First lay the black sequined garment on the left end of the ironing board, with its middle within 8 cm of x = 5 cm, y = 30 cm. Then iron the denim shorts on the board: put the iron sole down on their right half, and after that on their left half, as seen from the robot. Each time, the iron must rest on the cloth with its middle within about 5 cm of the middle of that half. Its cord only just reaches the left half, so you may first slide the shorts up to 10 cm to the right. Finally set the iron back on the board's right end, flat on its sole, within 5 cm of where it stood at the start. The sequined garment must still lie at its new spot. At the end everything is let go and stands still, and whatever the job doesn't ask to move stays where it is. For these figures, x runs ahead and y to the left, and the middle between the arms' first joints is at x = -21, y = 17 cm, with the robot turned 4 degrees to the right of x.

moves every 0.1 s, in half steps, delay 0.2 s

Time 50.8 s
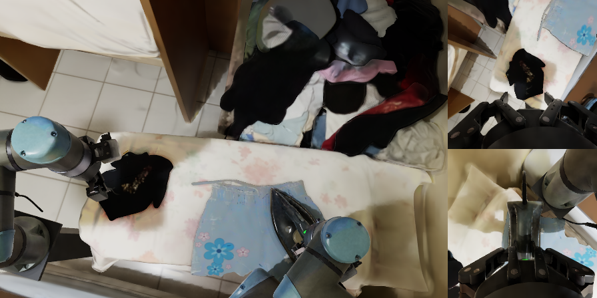C575 R550725247506600500414505450034 L418711288500600500531500405088

R500506500
R500506500
R500508500
R499506498
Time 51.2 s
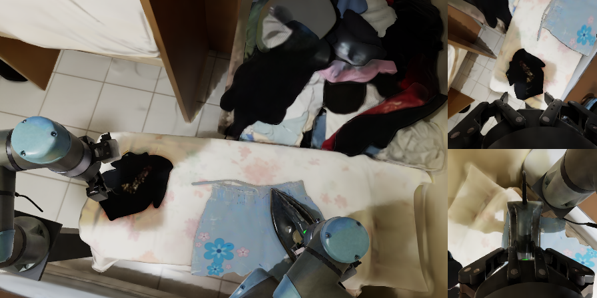C575 R550726248506600500414505450034 L418711288500600500531500405088

R499506498
R500506500
R500506500
R500504500500500500514
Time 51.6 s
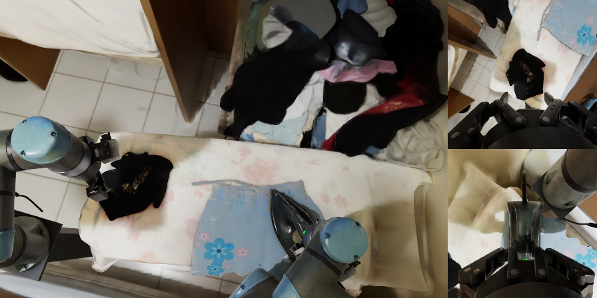C575 R550727247506600500414505450034 L418711288500600500531500405088

R497502499500500500513
R497502499500500500513
R497502499500500500508
R500502500
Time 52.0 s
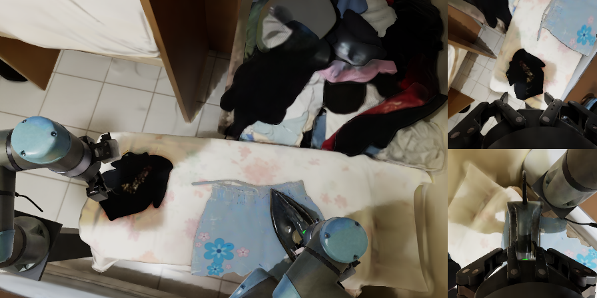C575 R550728248506600500414505450043 L418711288500600500531500405088

hold
hold
hold
hold
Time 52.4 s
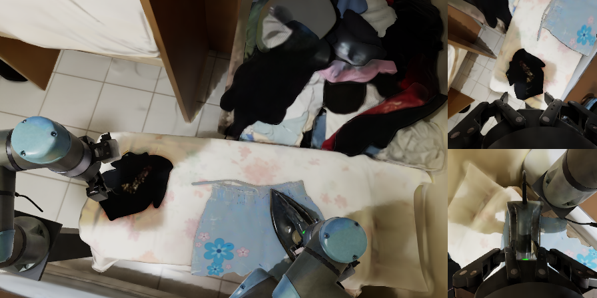C575 R550728248506600500414505450047 L418711288500600500531500405088

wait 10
R500498500500500500460
R500500500500500500460
R500500500500500500460
R500500500500500500466
R500498500500500500466
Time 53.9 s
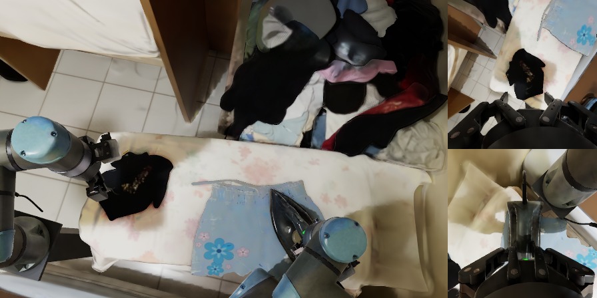C575 R550728247506600500414505450034 L418711288500600500531500405088

R500498500500500500466
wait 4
R500490500
R500478500
R501468502
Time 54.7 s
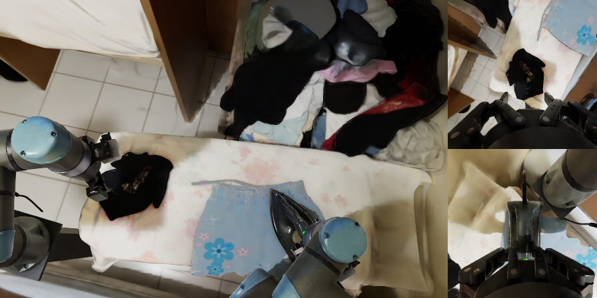C575 R550728247506600500414505450034 L418711288500600500531500405088

R501466502
R500476500
R500488500
hold
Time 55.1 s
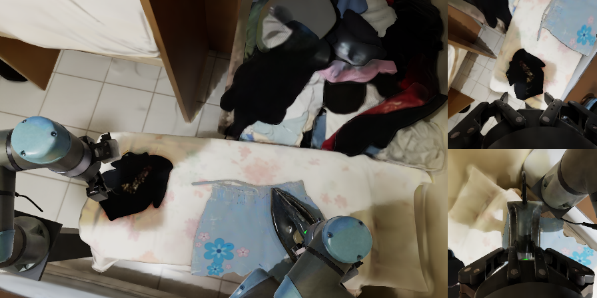C575 R550723247506600500414505450034 L418711288500600500531500405088

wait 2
R497498503500498500490
R484498510500492500490
R462498520500482500490
R442498527500472500490
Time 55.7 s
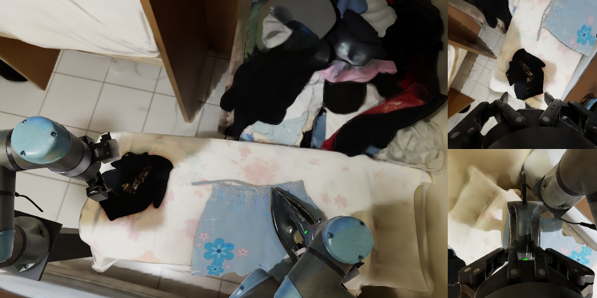C575 R549722248506600500414505449034 L418711288500600500531500405088

R421498530500466500490
R406500529500462500490
R392502525500458500490
R385504517499458498490
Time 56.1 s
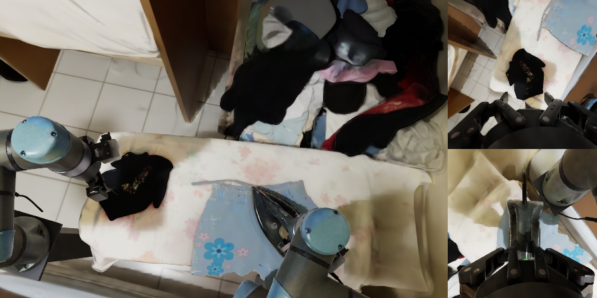C575 R538721252506600501424505435034 L418711288500600500531500405088

R384506507499458498490
R389508499500462500490
R404508492500466500490
R422506489500476500490
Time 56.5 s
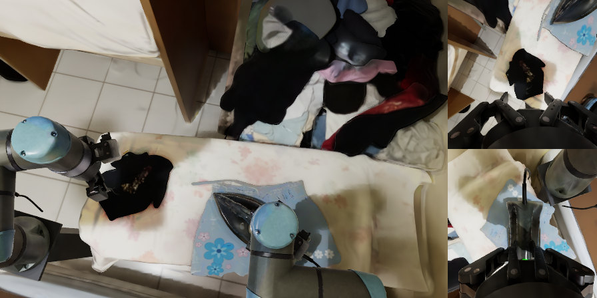C575 R518722255506600502444505417034 L418711288500600500531500405088

R451504492500484500490
R478502497500494500490
R496500499
hold
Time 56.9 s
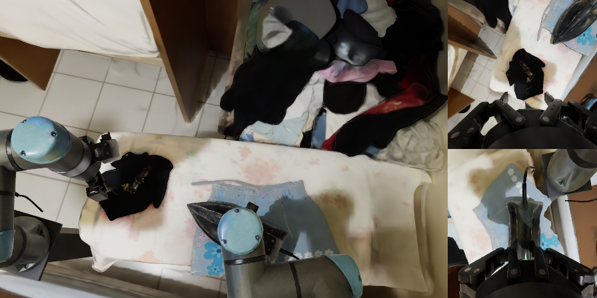C575 R505723253506600502456505410034 L418711288500600500531500405088

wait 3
R496502501
R494504500
R490506501
R492506501
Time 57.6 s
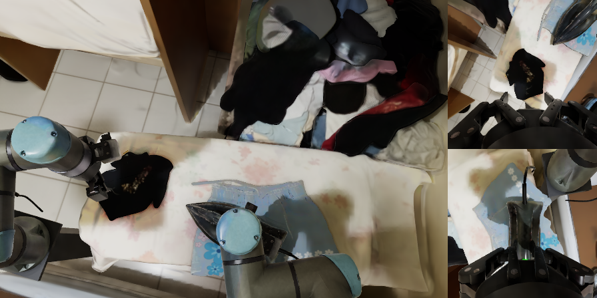C575 R505724253506600502457505410034 L418711288500600500531500405088

R492508501
R494506500
R496506499
R496504499
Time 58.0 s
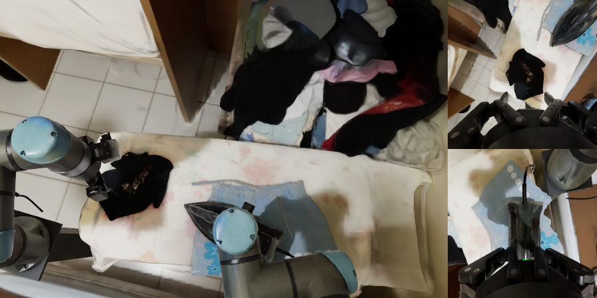C575 R503725253506600503456505410034 L418711288500600500531500405088

R496506499
R496506499
R497506499
R497506499
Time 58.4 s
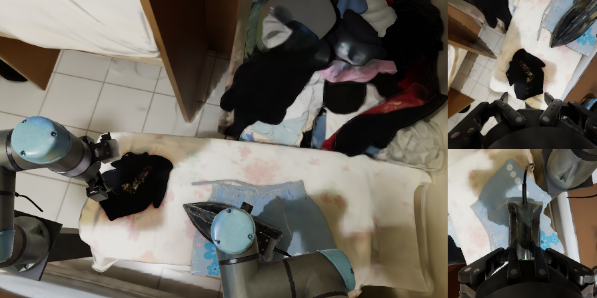C575 R503725253506600503457505410034 L418711288500600500531500405088

R497506499
R497506499
R499506498
R499506498
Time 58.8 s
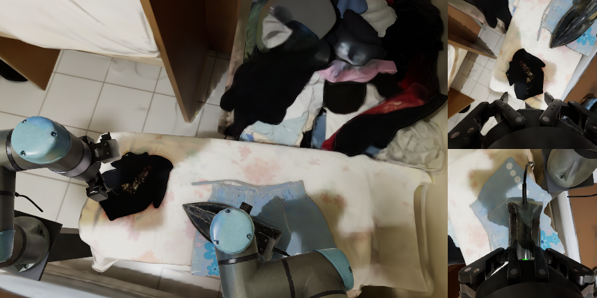C575 R502726253506600503457505410034 L418711288500600500531500405088

R500506500
R500508500
R500508500
R499506498
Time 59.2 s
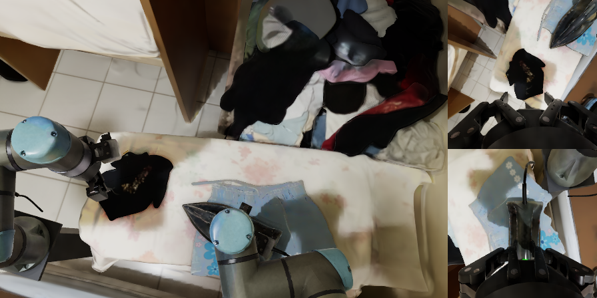C575 R502727253506600503457505410034 L418711288500600500531500405088

R499502498500500500514
R499502498500500500513
R499502498500500500513
R499502498500500500508
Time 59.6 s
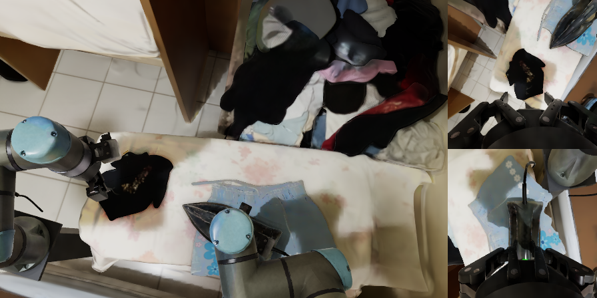C575 R502727253506600503457505410037 L418711288500600500531500405088

hold
hold
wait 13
R500500500500500500460
R500500500500500500460
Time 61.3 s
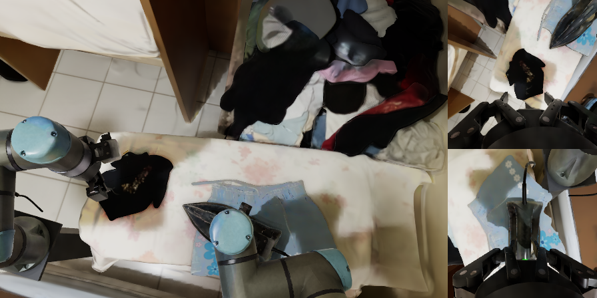C575 R502728253506600503457505410047 L418711288500600500531500405088

R500500500500500500460
R500500500500500500466
R500500500500500500466
R500500500500500500466
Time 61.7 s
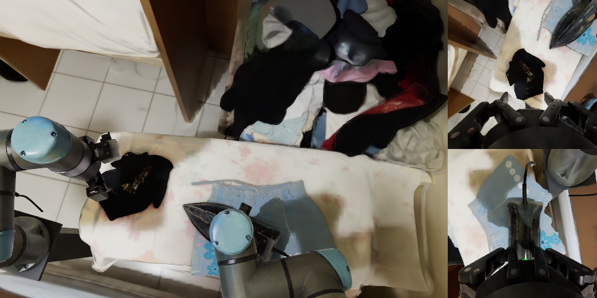C575 R502728253506600503457505410034 L418711288500600500531500405088

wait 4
R504490499
R508478497
R509474497
R513474500
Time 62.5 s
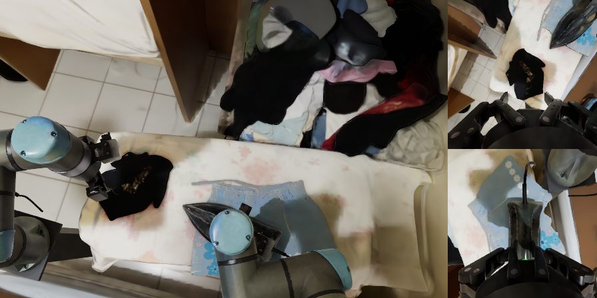C575 R502727253506600503456505410034 L418711288500600500531500405088

R516476497
R520472497
R512480498
R505490502
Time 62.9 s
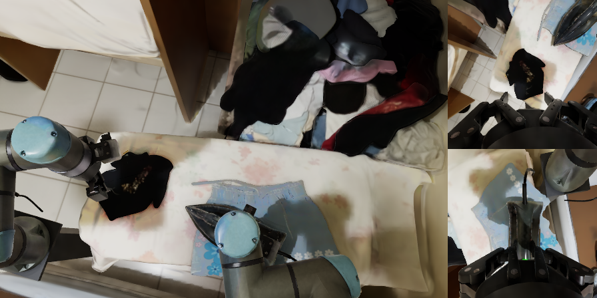C575 R505723252506600502456505410034 L418711288500600500531500405088

R499496504
R499496504
R499496504
R501498502
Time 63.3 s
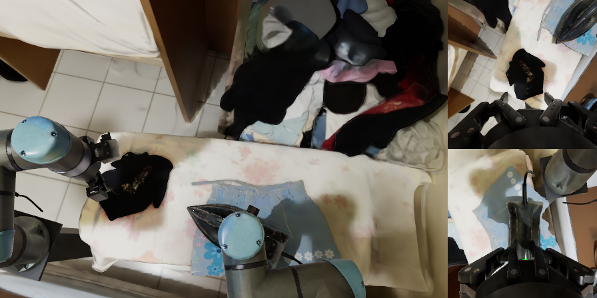C575 R506721251506600503457505410034 L418711288500600500531500405088

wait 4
R506500504500502500490
R523500511500508500490
R547500519500520500490
R573500525500530500490
R593502524500540500490
R610502523500546500490
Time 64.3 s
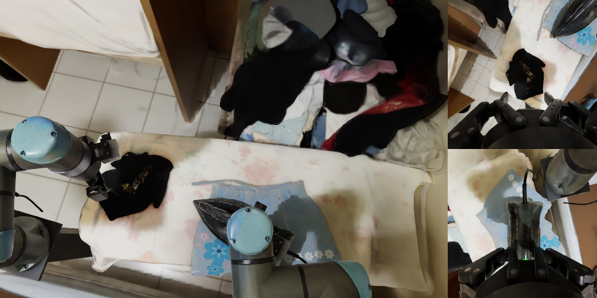C575 R511721254506600503450505414034 L418711288500600500531500405088

R622502514500550500490
R627502506498552501490
R628504495498552501490
R622504486498552501490
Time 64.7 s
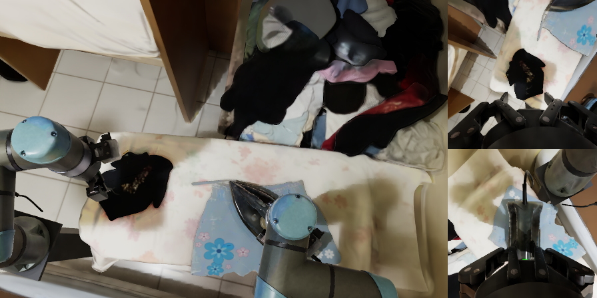C575 R531721258506600501427506431034 L418711288500600500531500405088

R612504475500550500490
R598504472500544500490
R580504469500538500490
R559504475498528501490
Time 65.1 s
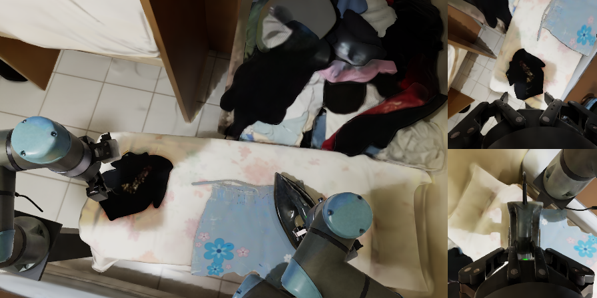C575 R553721256506600499409505458034 L418711288500600500531500405088

R536502481498518501490
R514502491498508501490
R502502495
hold
